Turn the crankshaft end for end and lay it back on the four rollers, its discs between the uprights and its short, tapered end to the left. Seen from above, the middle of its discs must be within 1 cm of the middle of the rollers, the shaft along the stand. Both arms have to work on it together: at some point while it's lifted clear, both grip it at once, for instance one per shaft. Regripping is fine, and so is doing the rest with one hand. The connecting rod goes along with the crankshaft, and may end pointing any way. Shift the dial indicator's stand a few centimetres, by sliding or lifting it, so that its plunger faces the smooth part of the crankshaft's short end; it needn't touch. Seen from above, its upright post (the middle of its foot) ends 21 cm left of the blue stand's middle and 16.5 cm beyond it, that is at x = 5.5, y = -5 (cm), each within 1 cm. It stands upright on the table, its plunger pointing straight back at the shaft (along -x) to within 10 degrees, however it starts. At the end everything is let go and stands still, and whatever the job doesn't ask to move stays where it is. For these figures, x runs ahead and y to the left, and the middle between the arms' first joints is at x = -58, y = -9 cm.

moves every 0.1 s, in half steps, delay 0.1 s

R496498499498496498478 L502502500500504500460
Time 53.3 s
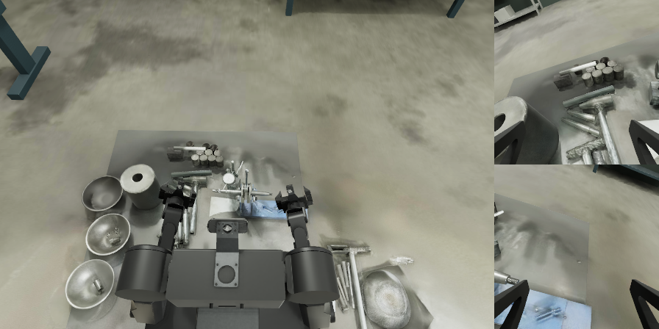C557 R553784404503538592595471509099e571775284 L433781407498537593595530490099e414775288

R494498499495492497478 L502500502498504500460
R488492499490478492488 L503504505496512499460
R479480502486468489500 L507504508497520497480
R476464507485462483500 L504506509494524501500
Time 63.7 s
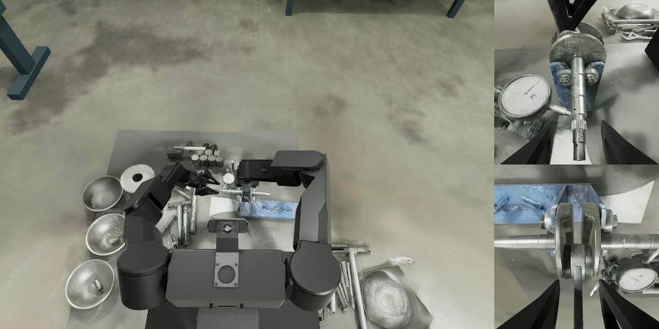C557 R504791416500598522400499507028e555698382 L473802413588547493493499400045e407737362

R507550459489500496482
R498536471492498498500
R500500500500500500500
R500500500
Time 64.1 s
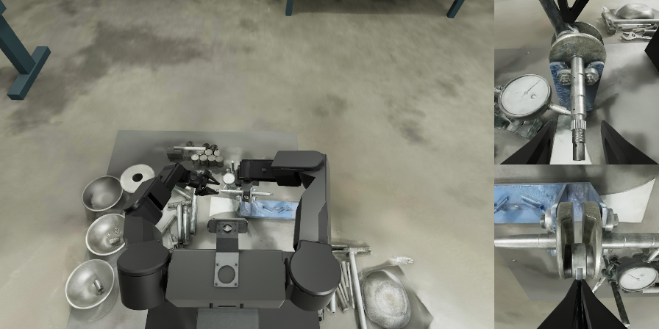C557 R505793415501598521400499507004e555698382 L472802413588547493493499400045e407737362

hold
R501504496
R500504498500500500540
R502504498500500500540
R503502497498500500540
R502502498498500500540
R500502498500500500533
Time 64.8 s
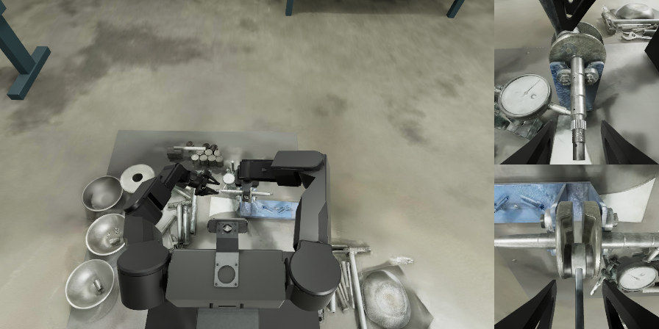C557 R504793415501598521400499507045e555698382 L472802413588547493493499400045e407737362

R502502500500500500519
R502502498500500500506
hold
hold
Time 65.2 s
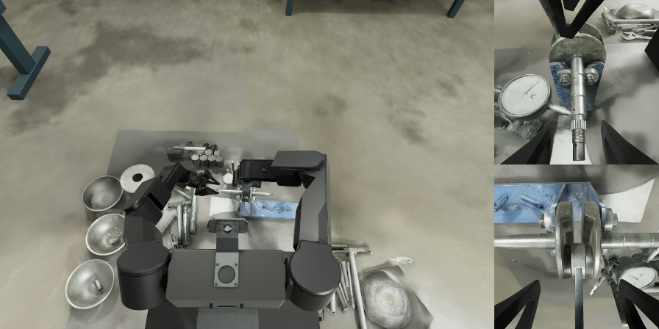C557 R504793414500598521400499507077e555698382 L473802413588547493493499400045e407737362

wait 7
R501514494498500498500
R500526490
R500532490496500499500
R501528494
R503520505
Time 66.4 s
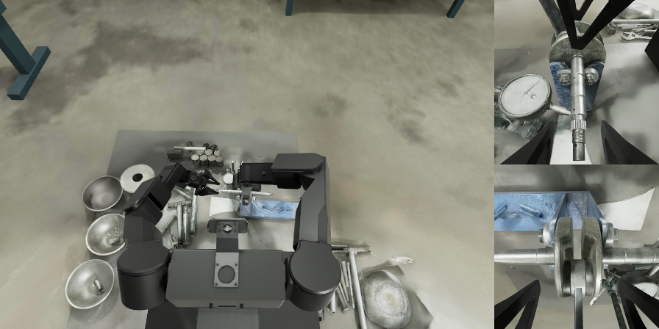C557 R504797411500598518400499507077e555701381 L473802413588547493493499400045e407737362

R498510508
R497510503
R499512504500500498500
R499516504
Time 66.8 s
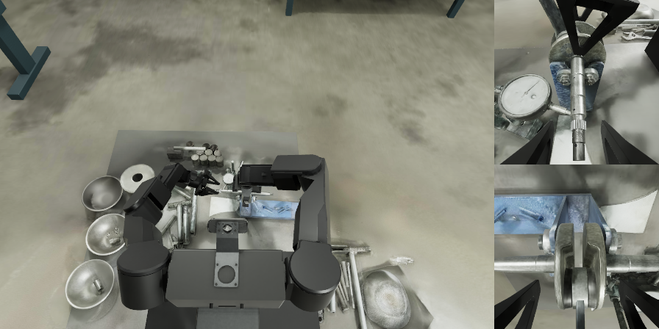C557 R504799411500598518400499507077e555702381 L473802413588547493493499400045e407737362

R501516504
R499512504
R501506506
R500502510
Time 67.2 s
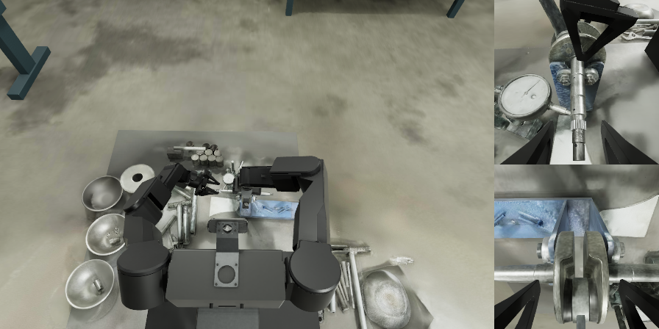C557 R504802410501599517400499507077e554704381 L473802413588547493493499400045e407737362

R500500510
R500500510
R499500506
R499500504
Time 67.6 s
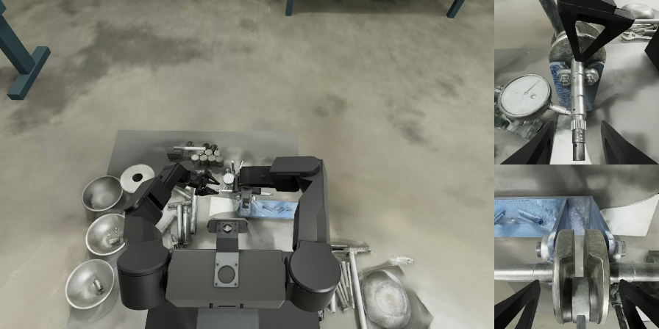C557 R504802411501598518400500507077e554704381 L473802413588547493493499400045e407737362

hold
hold
R500500502498500498460
R500500502498500500460
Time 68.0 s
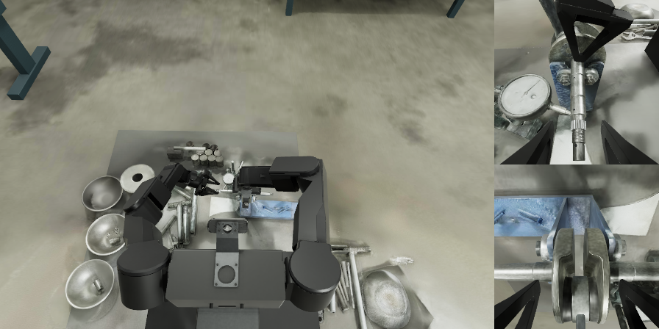C557 R504802411501598518400500507071e553704381 L473802413588547493493499400045e407737362

R497498503500500500460
R502496502500500500460
R500496502500500500460
R500496502500500500460
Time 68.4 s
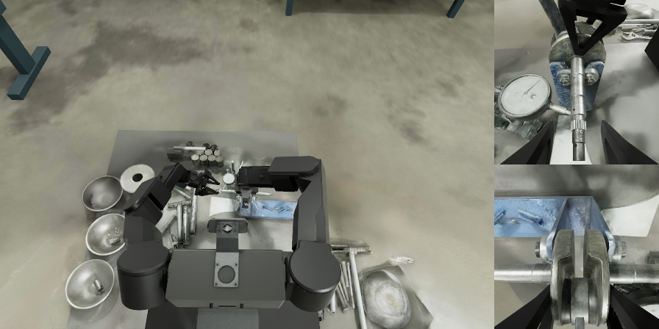C557 R504803411502598517400501507042e553704381 L473802413588547493493499400045e407737362

R500498502500500500460
L500502500
R500494502 L502504500
R500488502 L504506499
R499482504 L506504499
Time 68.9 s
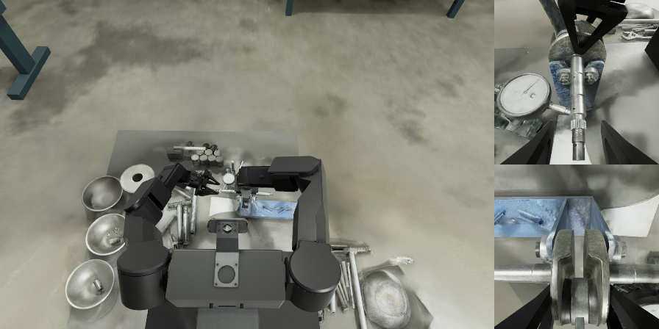C557 R504803411502598517400501507042e553704381 L473802413588547493493499400045e408737362

R499476506 L504502499
R500472508 L502504498
R500468510
R498462510 L502504498
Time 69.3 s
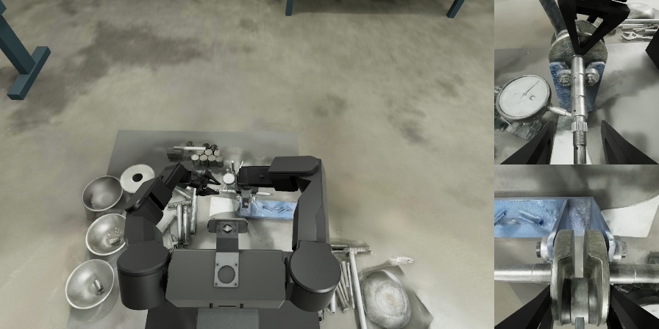C557 R504803411502599517400501507042e553704381 L473802413588547493493499400045e408737362

R497460512e512480503 L502504498
R493462513
R493466513
R494470517505500503490
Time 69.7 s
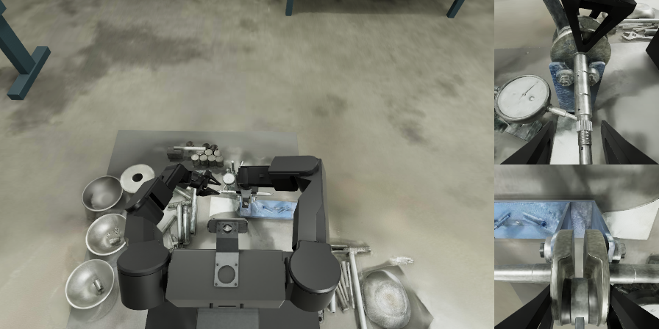C557 R505801410503599515400502506042e553704381 L474803413588547493493499400045e409737362

R494470517505500503490
R494470517505500503490
R494470517505500503490
R494474519505500503490
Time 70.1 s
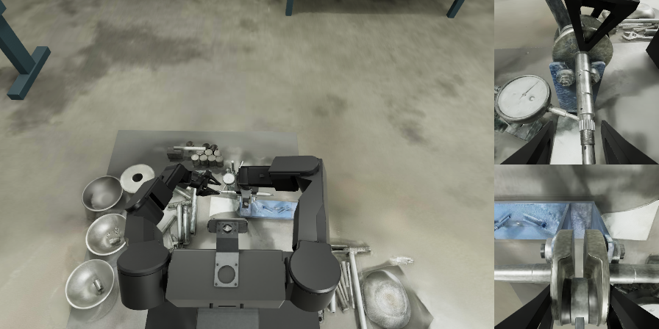C557 R505801409503599515400502506042e553703381 L474803413588547493493499400045e409737362

R496476520505500503490
R497482516
R496492507
hold
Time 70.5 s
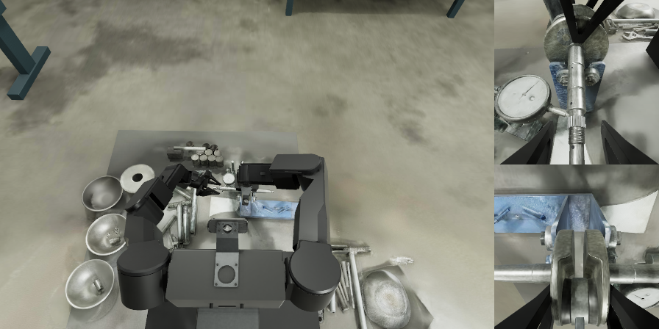C557 R504798412502599517400501507042e554702381 L474803413588547493493499400045e409737362

R497502497
hold
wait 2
L500500502500500500460
L499500504500500500460
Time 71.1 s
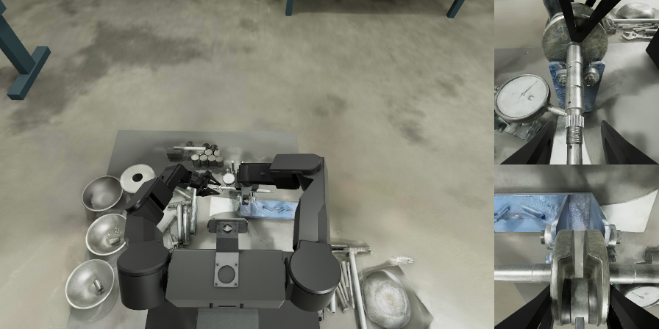C557 R504797412502599517400501507042e554701381 L474803413588547493493499400038e409737362

L499498504500500500469
L502496502500500500487
L501494504500500500487
L501494504500500500487
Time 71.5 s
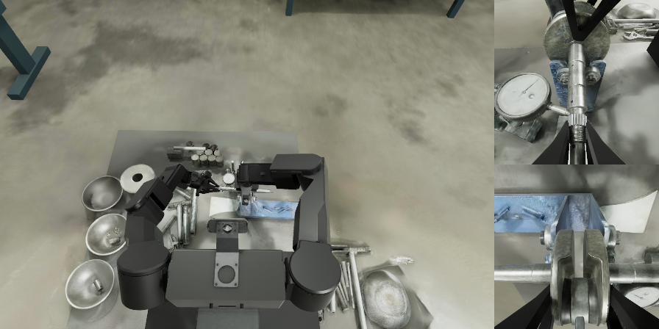C557 R504797411502599517400501506042e554701381 L473803414588546494494499400015e409737362

R502496500 L501488504
R502488500 L502482502
R500468502 L501462504
R497448503 L501444506
R494428507 L498424508506500493490
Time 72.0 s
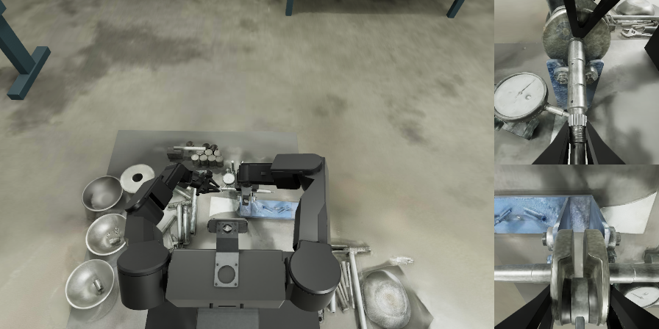C557 R505797411502599516400501507042e555701381 L474803413586550492493497400015e408737362

R494420507 L500416508506500493490
R495432503 L501428504504500493490
R498448502 L502444502504500493490
R496472499 L500468500503500495490
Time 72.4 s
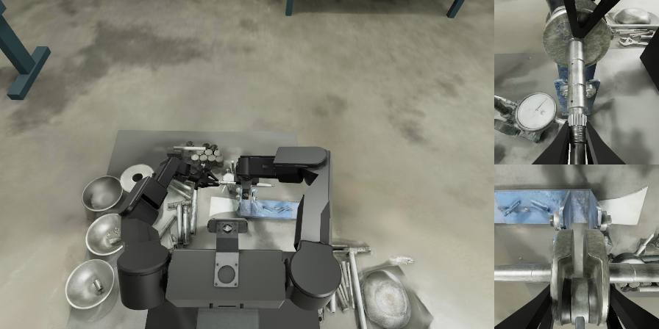C557 R504784412503598517400501507042e557692382 L474790414587549493493498400015e403737359

R496486499 L500482500e486492497
R496492499 L500488500e490490500
R496492499 L500488500
R496492501 L500488502
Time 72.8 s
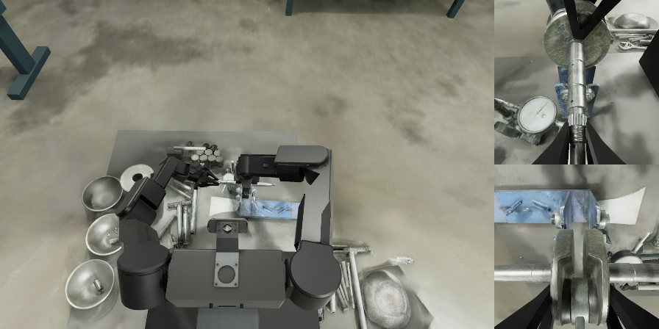C557 R504782411502599517400501506042e557691382 L474788413588547493494498400015e401736359

R498492502 L500488502
R497492503 L501488504
R497492503 L501490504
R498494502 L501492504
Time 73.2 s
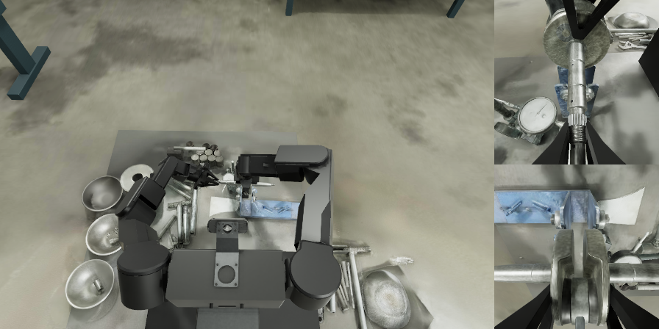C557 R504781411502599517400501507042e557690382 L474788413588547493493499400015e401736359

L502494502
hold
hold
L500498500500498500532
L500498500500500500532
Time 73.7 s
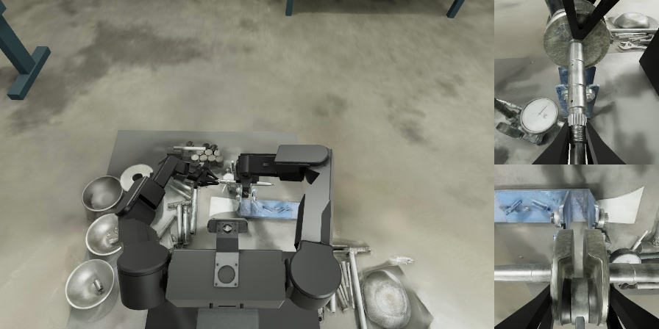C557 R504781412502599517400501507042e558690382 L473787414588547493493499400016e401736359

L498502500500500500527
R504504499 L491512502499498504507
R504504501 L496504501
R504504501 L496504499
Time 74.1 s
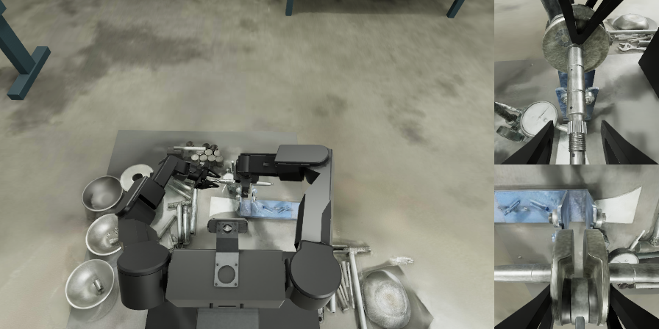C557 R504781412501599517400500507042e558690382 L474786414588547493492500400045e401736359

R504504501
R506504501
R504502501
L484492501
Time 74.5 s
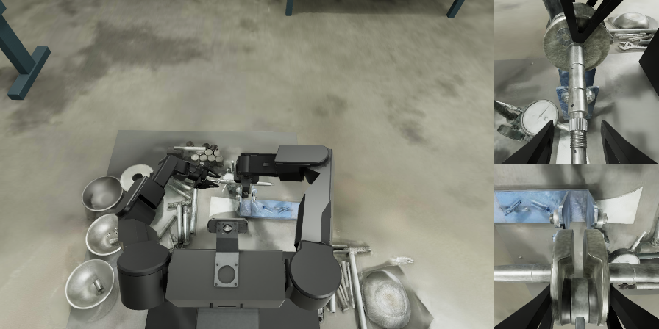C557 R504781411501599517400500507042e558690382 L474786414588547493492500400045e400736359

L465484503
R502500502500504498490 L431468508
R502500502500510498490 L408456511
R498500500500520500490 L418460521503488507500
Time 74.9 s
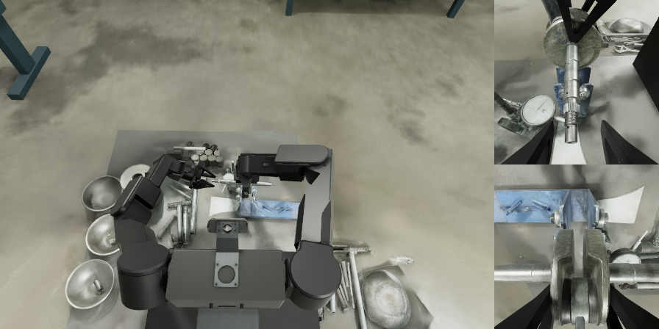C557 R505781412503598517400502508042e558691382 L467783413589545492493497400045e397734358

R490504498499528504490 L440474522502480509500e451472479
R489510494497538505490 L475486513502478500500e464490476
R492516490495548503490 L482518498497482512500
R490516490495556505490e501606484 L494516501497480505500
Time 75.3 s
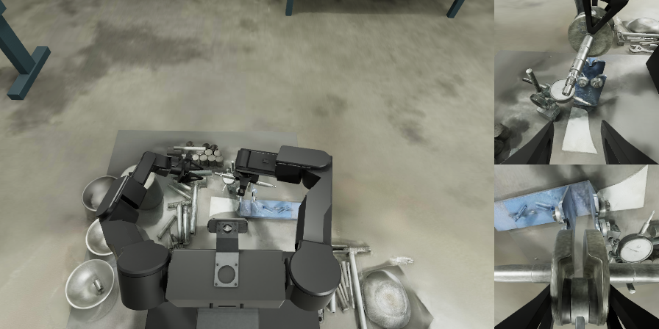C557 R506779413508598519405502530042e559698381 L456777419588548506508499400045e388730354

R480514489494560507490e495582485 L500518498499480504500
R481508492494560507490 L500512502499478504500
R489508504500560502490 L496510501499480504500
R506510501499558496490 L500508502499480504500
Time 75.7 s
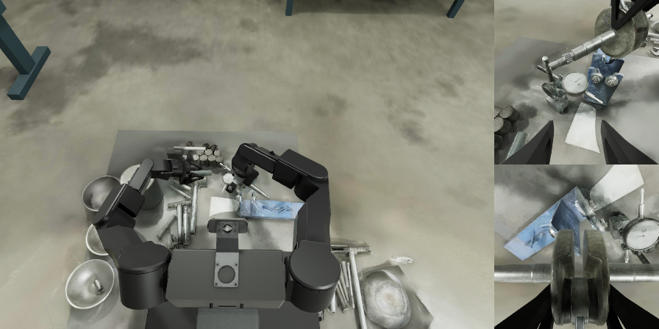C557 R503780411510599513426499567042e560710379 L456780421583551521525498403045e386733349

R517510498498556491490e496460509 L502506502499480504500
R510502500498556498490e501466506 L502506500500480502500
R510494502501554496490 L502506502500478502500
R506494499500556498490 L502508500499478504500
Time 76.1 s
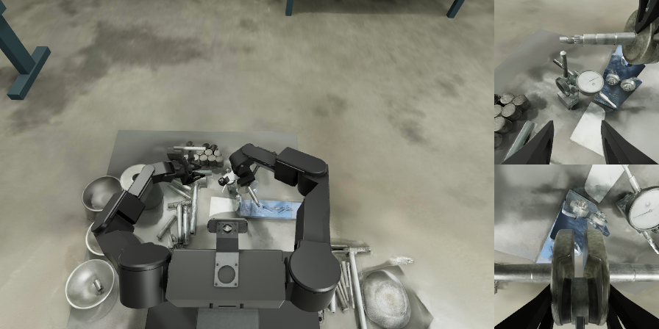C557 R504781412517598507462500592042e558705380 L456782424577553534542498409045e385737344

R500500490498554500490e506488501 L502506498500480502500
R492504482498552502490e502488502 L504504501500480502500
R494502480498548498490 L503506503500480502500
R493496486498550502490 L510504500500482502500
